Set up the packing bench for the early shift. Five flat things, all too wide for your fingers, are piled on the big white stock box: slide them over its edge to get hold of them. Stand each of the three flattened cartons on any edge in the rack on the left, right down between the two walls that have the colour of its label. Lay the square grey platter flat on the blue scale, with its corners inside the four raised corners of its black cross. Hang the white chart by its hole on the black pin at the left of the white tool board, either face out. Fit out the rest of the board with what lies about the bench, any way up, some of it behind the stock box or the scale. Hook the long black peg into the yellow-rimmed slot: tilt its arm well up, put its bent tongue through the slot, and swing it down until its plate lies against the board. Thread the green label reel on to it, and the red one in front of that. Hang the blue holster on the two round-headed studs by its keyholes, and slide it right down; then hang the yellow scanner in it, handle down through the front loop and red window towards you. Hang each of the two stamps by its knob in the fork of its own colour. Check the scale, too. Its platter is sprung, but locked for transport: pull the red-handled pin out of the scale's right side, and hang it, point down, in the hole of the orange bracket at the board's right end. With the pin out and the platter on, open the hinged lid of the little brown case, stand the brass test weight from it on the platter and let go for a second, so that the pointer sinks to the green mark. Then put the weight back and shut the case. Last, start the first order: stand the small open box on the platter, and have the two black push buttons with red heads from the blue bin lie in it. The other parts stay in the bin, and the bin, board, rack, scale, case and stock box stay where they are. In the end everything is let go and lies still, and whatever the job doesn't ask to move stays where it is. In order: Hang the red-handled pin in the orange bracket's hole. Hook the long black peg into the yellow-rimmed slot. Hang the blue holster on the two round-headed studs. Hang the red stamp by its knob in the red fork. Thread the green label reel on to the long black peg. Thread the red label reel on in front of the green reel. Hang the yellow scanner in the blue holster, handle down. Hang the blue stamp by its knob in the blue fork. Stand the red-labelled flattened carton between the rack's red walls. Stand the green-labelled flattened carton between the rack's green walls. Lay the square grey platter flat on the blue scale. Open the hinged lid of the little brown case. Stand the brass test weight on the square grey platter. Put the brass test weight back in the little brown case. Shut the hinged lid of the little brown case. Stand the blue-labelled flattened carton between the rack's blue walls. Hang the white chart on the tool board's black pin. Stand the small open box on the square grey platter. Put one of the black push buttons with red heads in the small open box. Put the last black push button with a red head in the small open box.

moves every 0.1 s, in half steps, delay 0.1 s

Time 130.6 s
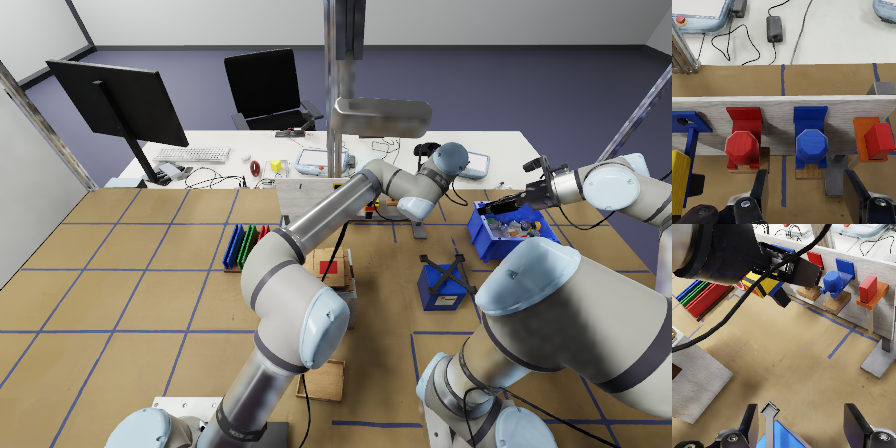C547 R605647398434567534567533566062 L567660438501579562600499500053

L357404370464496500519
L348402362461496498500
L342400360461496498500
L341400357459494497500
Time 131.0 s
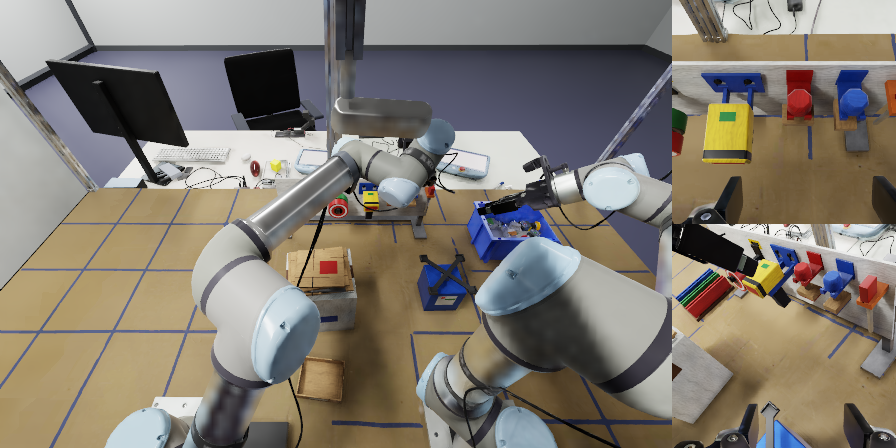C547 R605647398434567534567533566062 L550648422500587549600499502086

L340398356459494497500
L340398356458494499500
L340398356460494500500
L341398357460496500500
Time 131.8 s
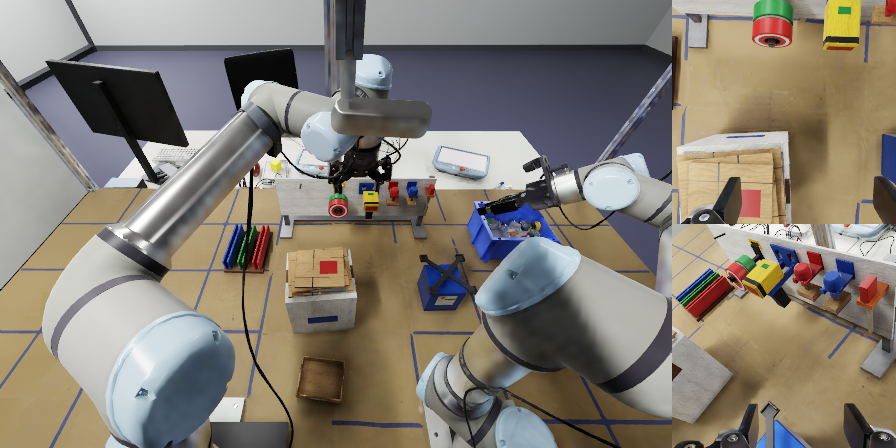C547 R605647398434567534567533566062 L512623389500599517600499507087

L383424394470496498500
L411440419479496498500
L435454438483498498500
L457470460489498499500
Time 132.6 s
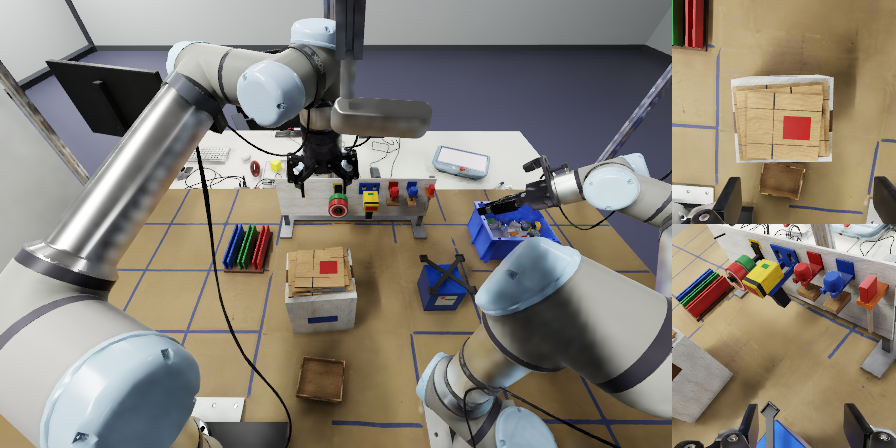C547 R605647398434567534567533566062 L494612372501600500600499509087

L499496497
hold
hold
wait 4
R477504493504488496525 L489520499502502487460
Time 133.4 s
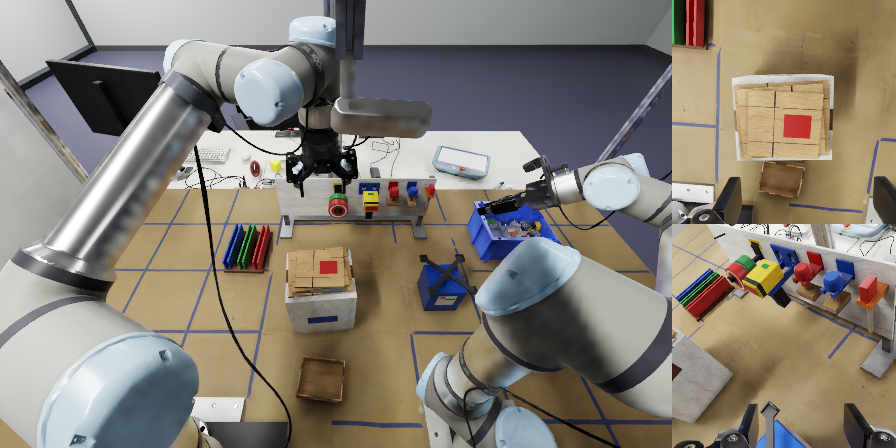C547 R605647398434567534567533566062 L494611372501600500600499510087

R455508486511474492525 L478540495502502474460
R409516472522446482525 L454580493504504444460
R370524456531422475525 L435614487505504420490
R335530446539400468513 L417646483506504395460
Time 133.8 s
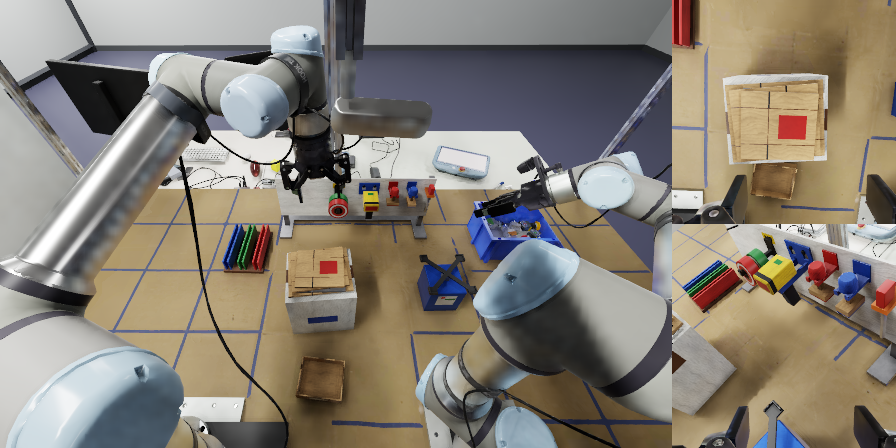C547 R600648396433568530561528574081 L491615371512599500599489509072

R310536437544386462500 L404666481507504380460
R296538433547376461500 L396678479510504370471
R289540429550370458500 L392682479512502365474
R287540428550368458500 L394676480512500365477
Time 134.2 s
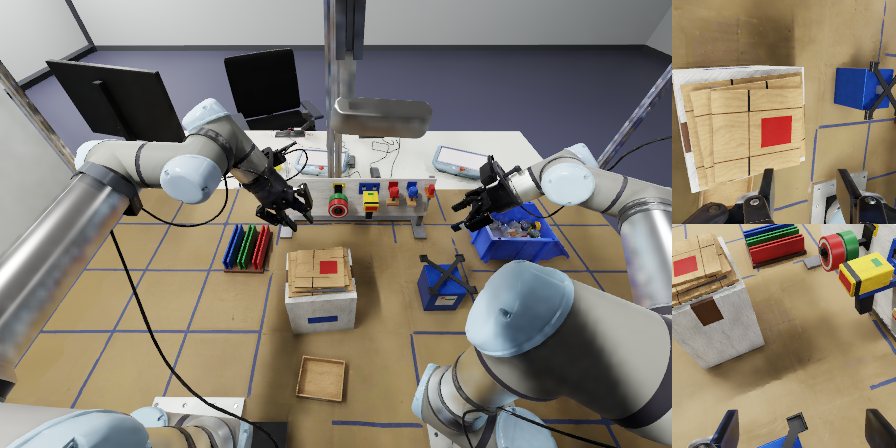C547 R582651390434573514531509595087 L481632369549587499587451507044

R339530446539400468500 L415634486512498392487
R339530446539400468500 L418626490510496400500
R387520461527428478500 L434596493509494420500
R370524456531418475500 L430602492507496416500
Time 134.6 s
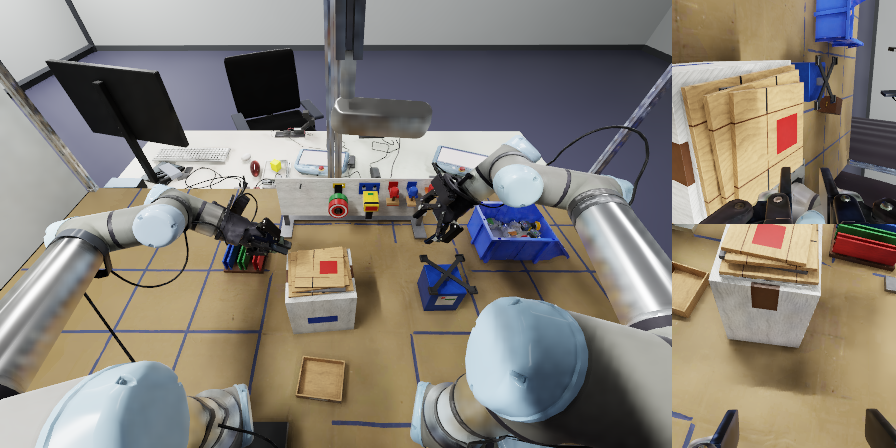C547 R557656382444583497477488597087 L469654366588548500548412503021

R350528451537406472500 L427608490506496413500
R325532443542392465500 L434598489504498421500
R307536438547380461500 L442582491503498432500
R297538436549374460500 L461556494502498452500
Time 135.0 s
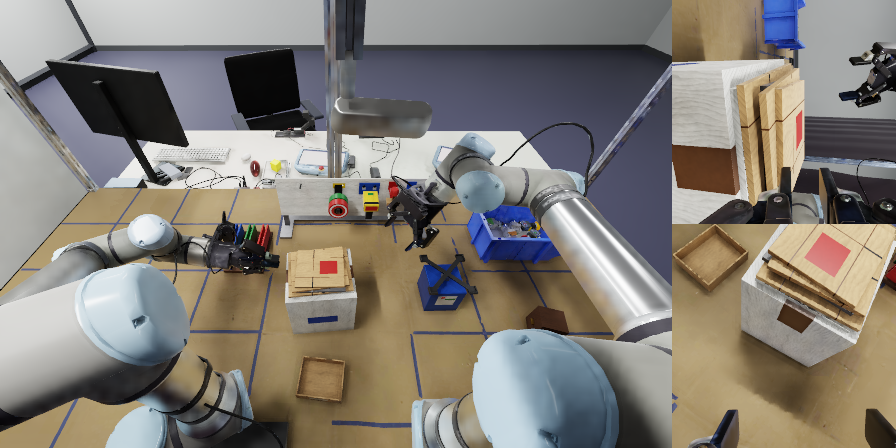C547 R539659377457590491441480578087 L461666365599517501517401501021

R295538436549372460500 L475534496502498470500
R309532444546382463500 L486518497502498483500
R327528448542394465500 L494508499502498492500
R363522460533416474500 L496504498
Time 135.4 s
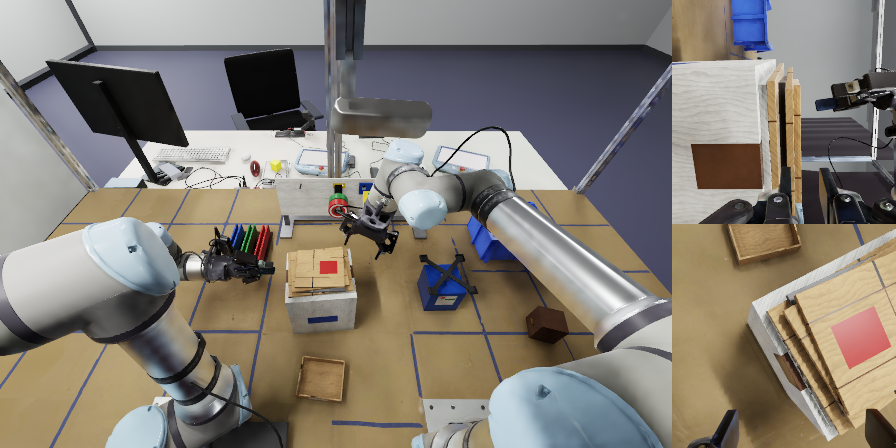C547 R516664369478597493408481534087 L457671365600501502501400500021

R396516470526436480500
R434510480515460488500
R462506490511476492500
R480504495504488496500
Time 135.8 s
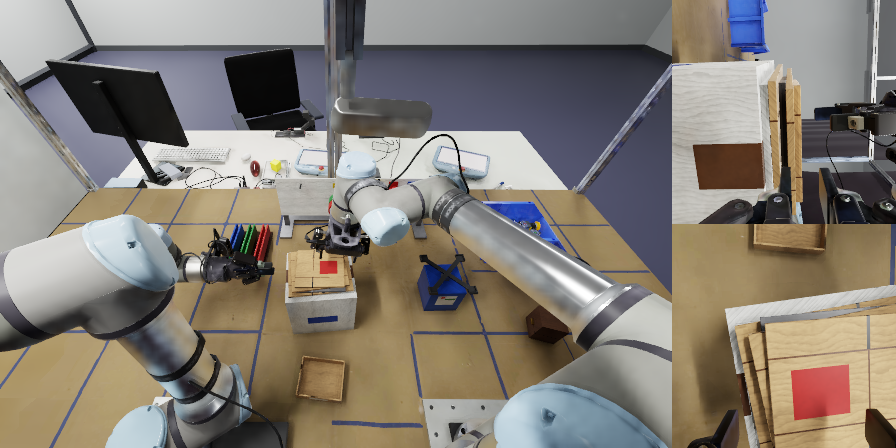C547 R502666365488599499401488503087 L457672364600500502500400500021

R492502498503494499500
R496502500
hold
hold
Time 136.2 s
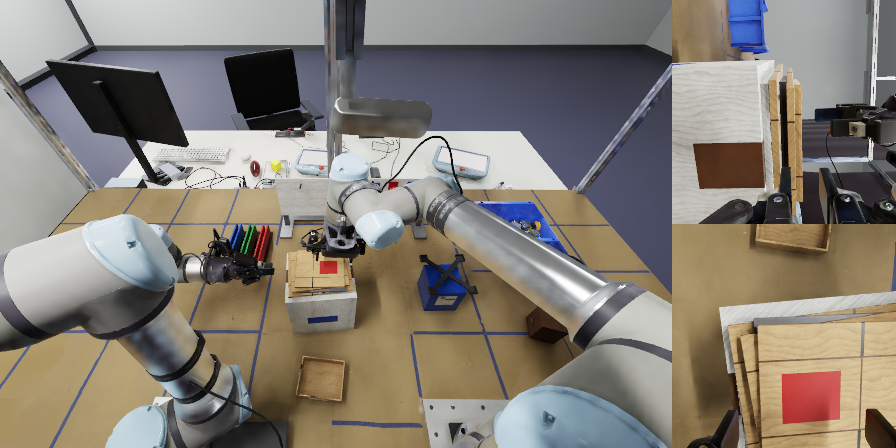C547 R500666365489599500401489499087 L457672364600500502500400500021

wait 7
R499516502
R497532501
R495546502
R493554501
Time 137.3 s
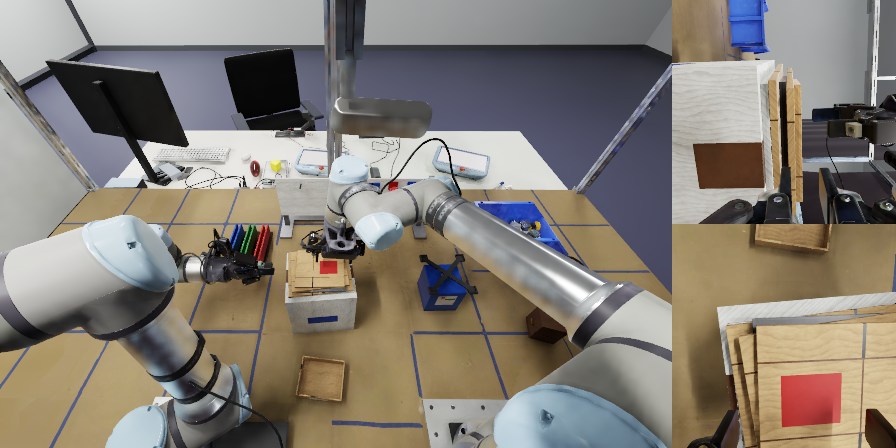C547 R500668365489599500401489499087 L457672364600500502500400500021

R490546502
R488536501
R479522501
R471512499
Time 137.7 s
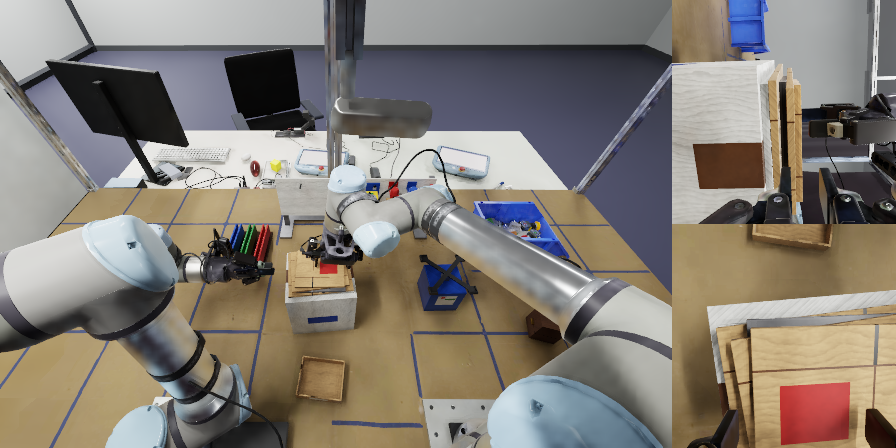C547 R499673365489599500401489499087 L457672364600500502500400500021

R460506500
R453502501
R445498502
R444498501
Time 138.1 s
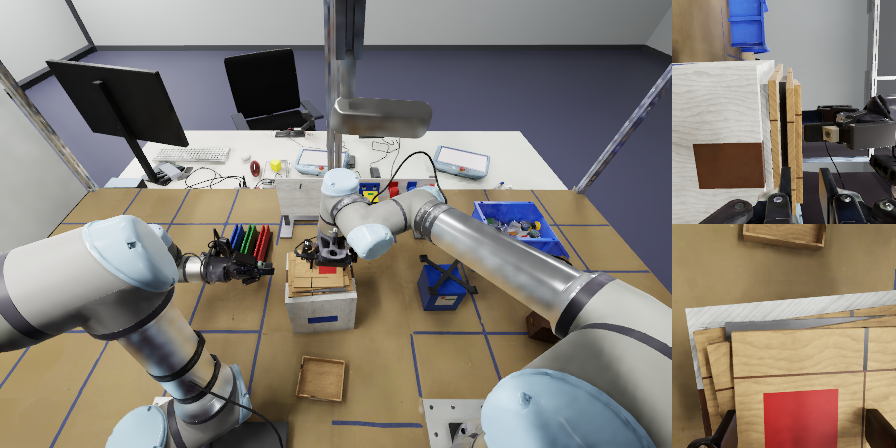C547 R495675365489599500401489499087 L457672364600500502500400500021

R441496502
R441496502
R441496502
R441496502
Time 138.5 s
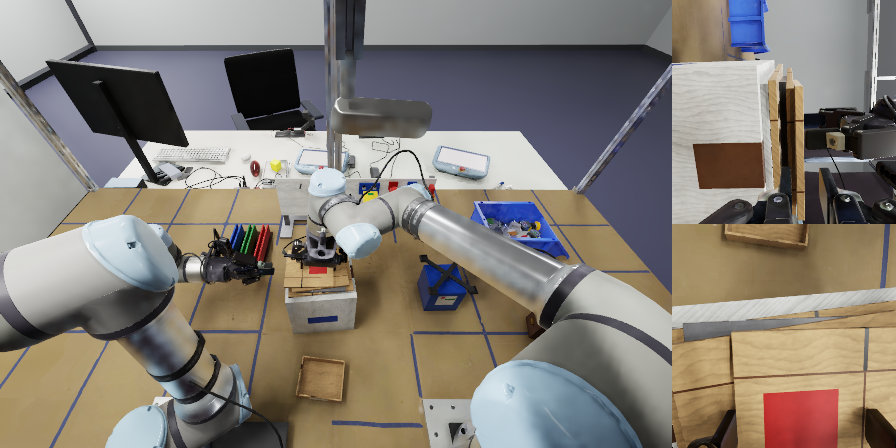C547 R488675365489599500401489499087 L457672364600500502500400500021

R455498500
R469498500
R482498500
R488498501
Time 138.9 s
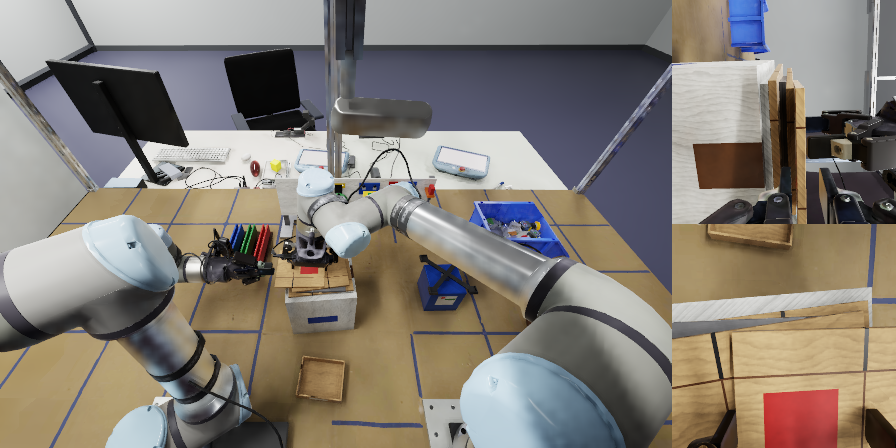C547 R483675365489599500401489499087 L457672364600500502500400500021

R493496501
R497496501
hold
hold
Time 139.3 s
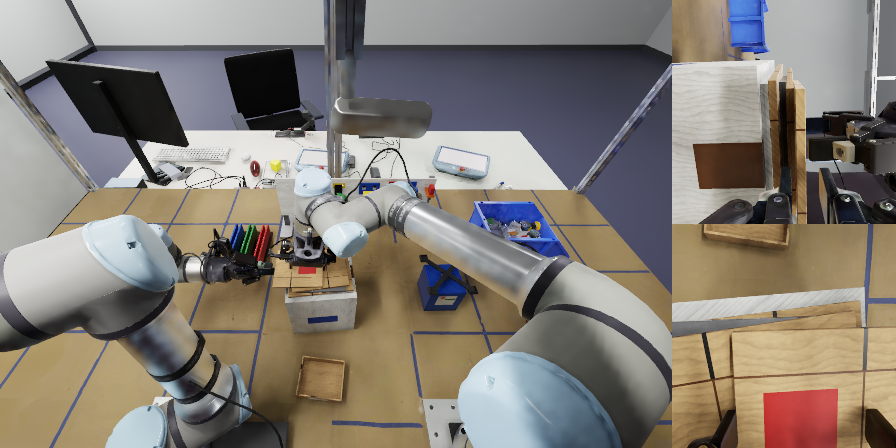C547 R481675365489599500401489499087 L457672364600500502500400500021

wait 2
L504500502
L507498504
L516498504
L522498505
L529498504
L537498503
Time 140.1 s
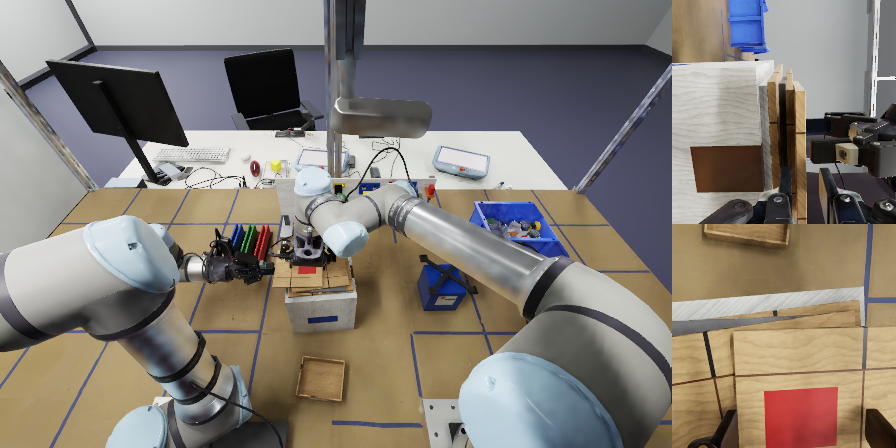C547 R482674365489599501401489499087 L458672365600500502500400500021

L530500502
L522502500
R503496499 L513502500500500500479
R509492500 L507502499500500500479
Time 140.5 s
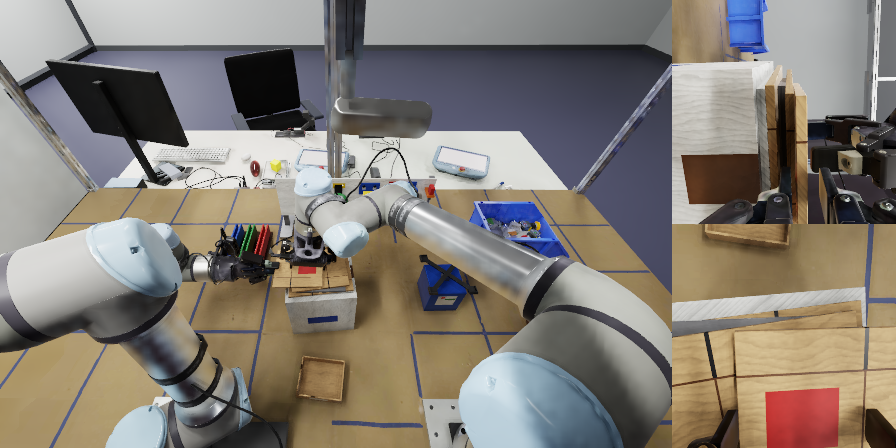C547 R482674365489599500401489499087 L462672365600500502500400500021

R509480500 L503502499500500500479
R511472501499500497500
R512428499 L500500500500500500486
R511386501501500494500 L500500500500500500492
